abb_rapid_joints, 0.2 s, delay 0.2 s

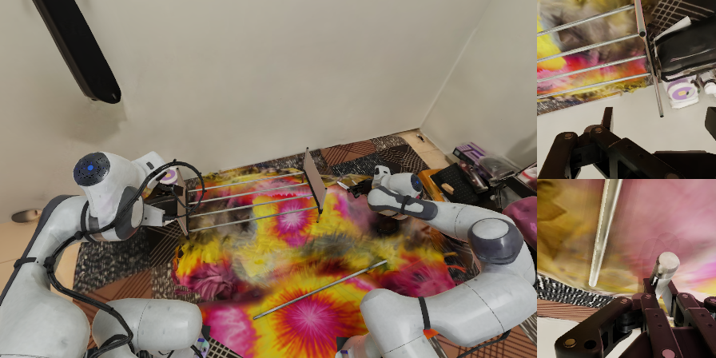R joints -65 63 55 -113 -33 167 -54, 687 -340 36, 46 46 -76, -74 67 -4, 14. L joints 2 -62 8 -160 5 127 5, 353 364 391, 48 1 -88, 0 100 1, 88. Camera -117 6 1064, 63 4 -77, 7 -100 0
T_ROB_R: MoveAbsJ [-65.2,63.4,54.9,-113.1,-33.2,167.3,-54.0], vmax, fine, tool0;
T_ROB_R: g_MoveTo 14.5;
T_ROB_L: MoveAbsJ [2.4,-62.3,8.0,-160.0,5.1,127.0,4.6], vmax, fine, tool0;
T_ROB_L: g_MoveTo 87.9;

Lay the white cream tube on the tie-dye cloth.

T_ROB_R: MoveAbsJ [-64.1,62.4,52.8,-114.5,-33.6,170.3,-52.4], vmax, fine, tool0;
T_ROB_R: g_MoveTo 0.0;
